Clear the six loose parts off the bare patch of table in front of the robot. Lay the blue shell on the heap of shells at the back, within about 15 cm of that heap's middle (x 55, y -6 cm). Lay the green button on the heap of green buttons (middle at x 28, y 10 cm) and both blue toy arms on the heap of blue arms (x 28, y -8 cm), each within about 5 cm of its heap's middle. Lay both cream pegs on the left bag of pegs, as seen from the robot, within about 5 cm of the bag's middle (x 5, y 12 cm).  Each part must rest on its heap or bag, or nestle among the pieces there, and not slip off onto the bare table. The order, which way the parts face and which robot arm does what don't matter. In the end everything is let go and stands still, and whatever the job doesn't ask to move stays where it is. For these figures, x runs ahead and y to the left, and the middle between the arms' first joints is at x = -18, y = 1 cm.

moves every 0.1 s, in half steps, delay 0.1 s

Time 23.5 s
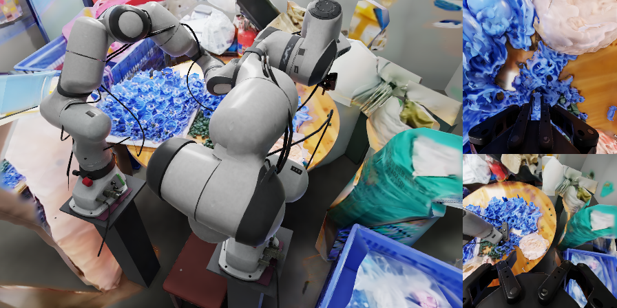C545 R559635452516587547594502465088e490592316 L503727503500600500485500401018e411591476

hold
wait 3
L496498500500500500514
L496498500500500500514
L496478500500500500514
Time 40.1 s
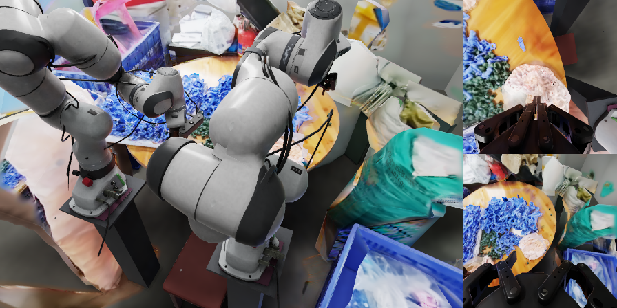C545 R559635452516587547594502465088e490592316 L442713464500600503444502417004e378568405

L499532490492492501496
L502526486492496501496
L505520487494498499496
L505514487
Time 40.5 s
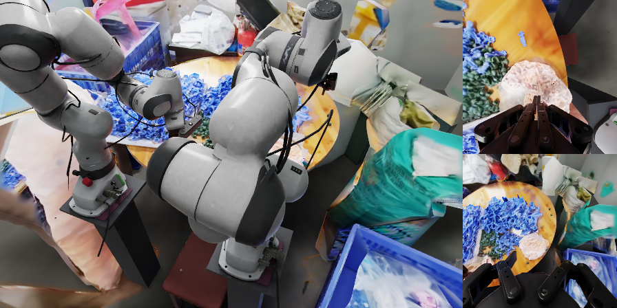C545 R559635452516587547594502465088e490592316 L441716464500600502447501415004e381567408

L505512487
L503510488
L503510488
L501508490
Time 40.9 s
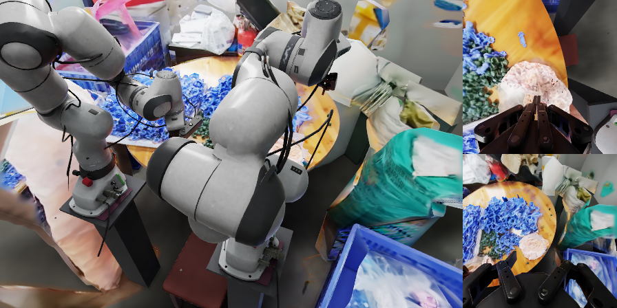C545 R559635452516587547594502465088e490592316 L441717464500600502447501415004e381567409

L501506494
L502504498
hold
L504500502
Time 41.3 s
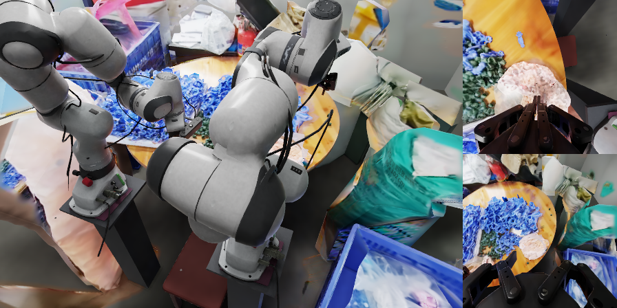C545 R559635452516587547594502465088e490592316 L441718463500600500448500414004e382567410

L504498502
L504498502
L504498500
hold
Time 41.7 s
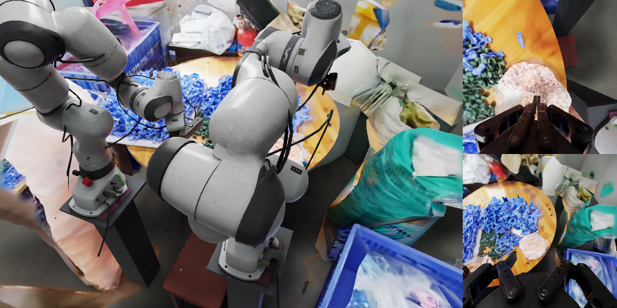C545 R559635452516587547594502465088e490592316 L442718463500600500447500415004e382567410

hold
hold
hold
L498498498500500502532
L498498498500500502532
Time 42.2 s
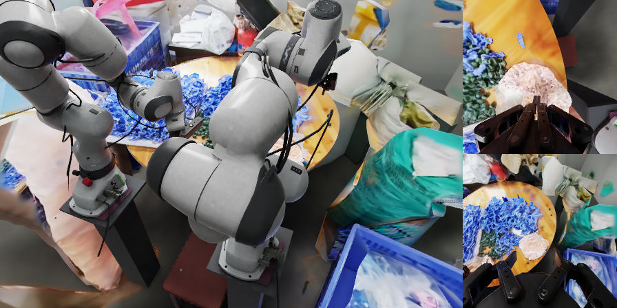C545 R559635452516587547594502465088e490592316 L442718463500600500447500415005e382567410

L500480498500500502530
L502460500500498502521
L531444492500494502512
L559430487500490500500
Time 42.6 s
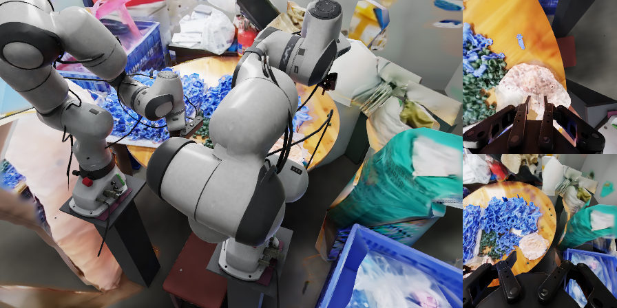C545 R559635452516587547594502465088e490592316 L443717463500600499447499415034e382567409

L601450472502480500500
L629476463502474502500
L644504455500468504500
L652522456496464504500
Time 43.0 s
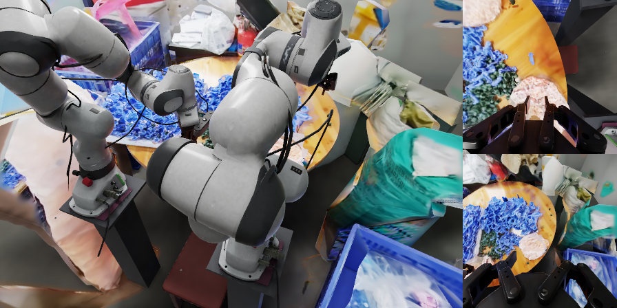C545 R559635452516587547594502465088e490592316 L457710459501600502454502411036e383568407

L631522471494470499500
L608520477491476493500e567500605
L584518480489480491500e558510548
L584530482493480493500e581534468
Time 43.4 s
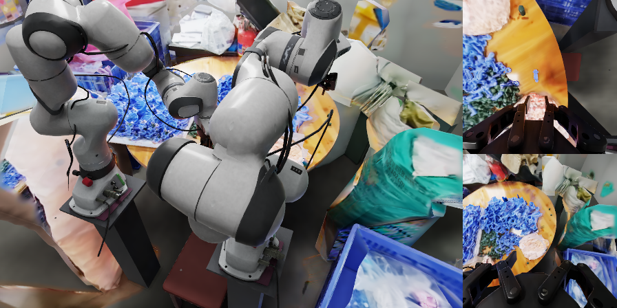C545 R559635452516587547594502465088e490592316 L473714455498600501465500406036e395568419

L559552487500484498500
L536572498506490503500
L510566513513496509500
L501548522513498507500
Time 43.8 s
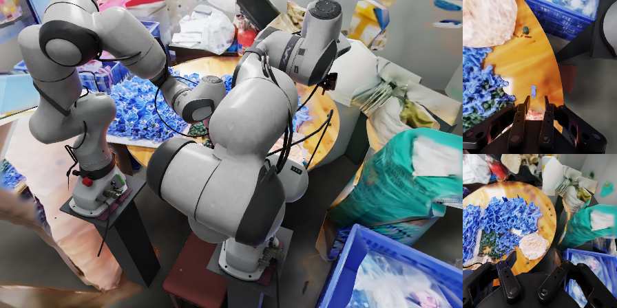C545 R559635452516587547594502465088e490592316 L482718450502600495472495404036e403571417

L503526522511500505500
L504510520506500501500
L506504515
L504504514
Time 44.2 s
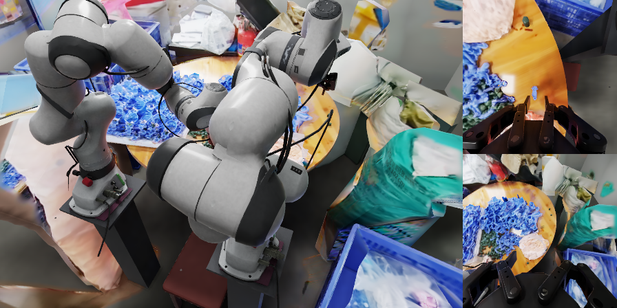C545 R559635452516587547594502465088e490592316 L482722451499600498473498404036e408574412

L501504510
L501504506
L500504502
hold
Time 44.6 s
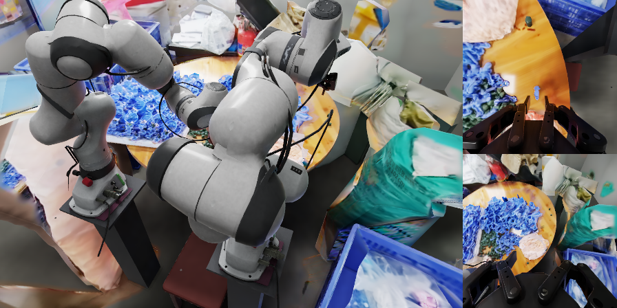C545 R559635452516587547594502465088e490592316 L482723452499600499473499404036e409575412

hold
hold
hold
hold
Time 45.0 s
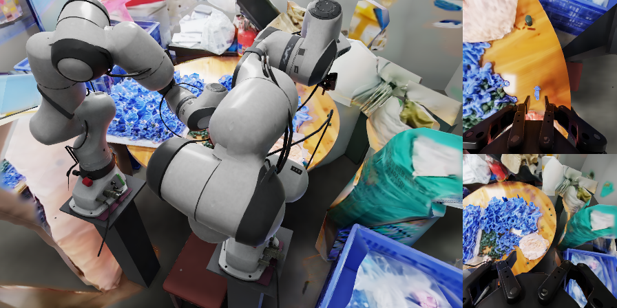C545 R559635452516587547594502465088e490592316 L482723453499600500473499404036e410575412

hold
L500516502
L502532504
L501546506
L501554510
L501546512504502502500
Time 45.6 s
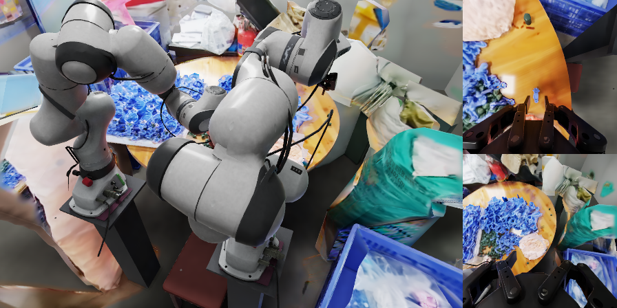C545 R559635452516587547594502465088e490592316 L482728452500600498473499404036e413577411

L503538510
L505524507
L505516505
L506510503
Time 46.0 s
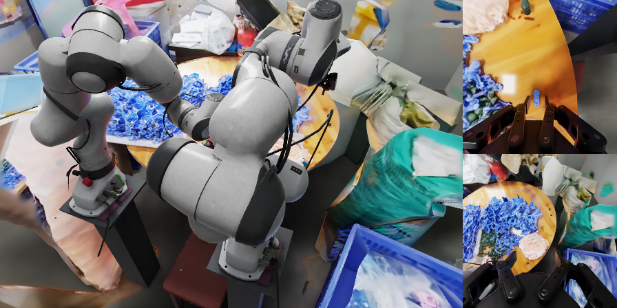C545 R559635452516587547594502465088e490592316 L482732453499600500473500404036e417580409

L504508504
L504506504
L504502504
L504500504
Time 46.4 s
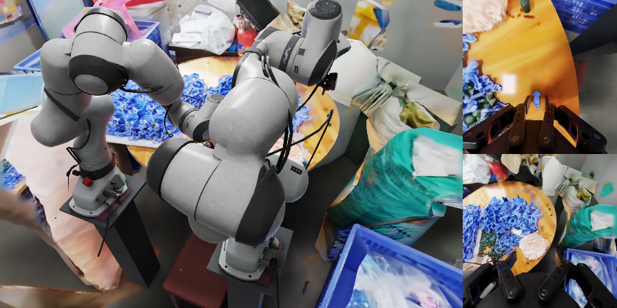C545 R559635452516587547594502465088e490592316 L482734453499600500473500404036e418581409

L504500502
hold
hold
hold
hold
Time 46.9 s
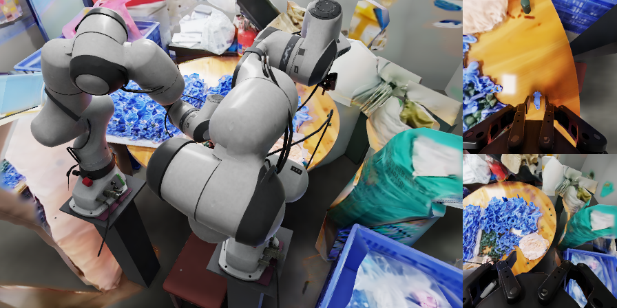C545 R559635452516587547594502465088e490592316 L483734453499600500472500404036e419582409

hold
hold
hold
L500500500498500500464
L500498500498500500464
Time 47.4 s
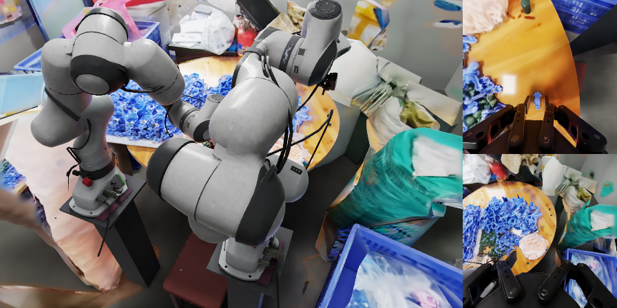C545 R559635452516587547594502465088e490592316 L483734453500600500472500404035e419582409

L500498500500500500467
L500498498500500500477
L500476498500502500482
L500454498500502500482
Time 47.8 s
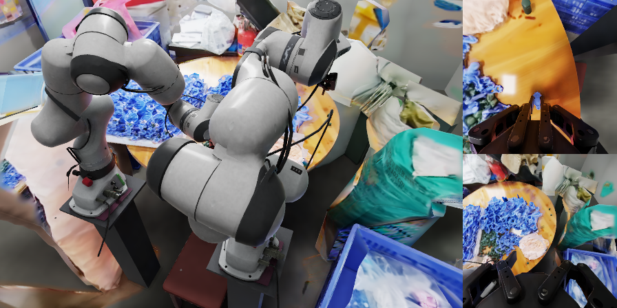C545 R559635452516587547594502465088e490592316 L483734454500600500472500404018e418581409

L505408507500500500482
L505372509
L527374541492490503490
L544394569490484503490
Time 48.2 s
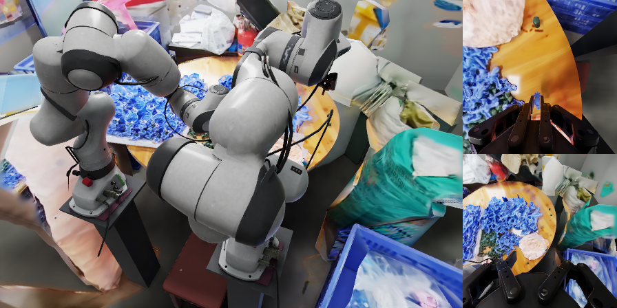C545 R559635452516587547594502465088e490592316 L487723458501600504471504404018e414578410

L563438609490478503490
L579472638497476506490
L586498649499474508490e622586508
L594518648501474510490e638608510
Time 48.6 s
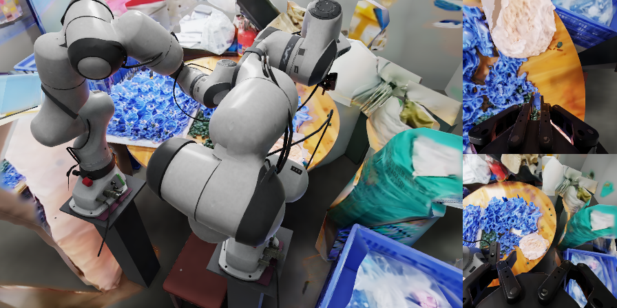C545 R559635452516587547594502465088e490592316 L497710474504600499481500402018e415578417

L588546629501476512490
L581566611503476512490
L559582576501480512490
L540588550501480510490
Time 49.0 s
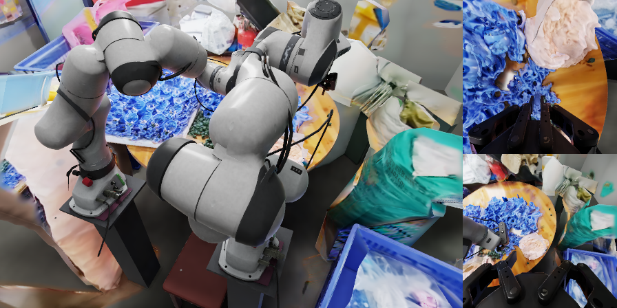C545 R559635452516587547594502465088e490592316 L509714493503600499494500400018e431590420

L523570524501484508490
L515548508499486506490
L510524501498490504490
L510508501498492502490
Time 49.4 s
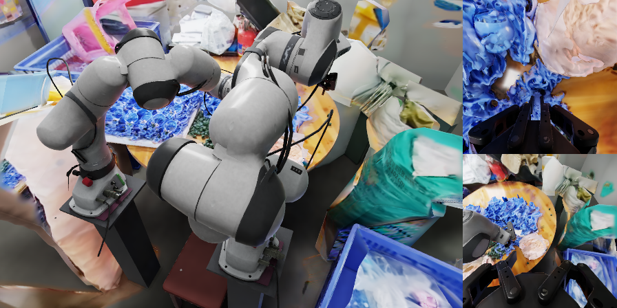C545 R559635452516587547594502465088e490592316 L512727498500600500499500400018e440601422

L506498501498494500490
L504494500498494500490
L502492500498494500490
L502492500498494502490
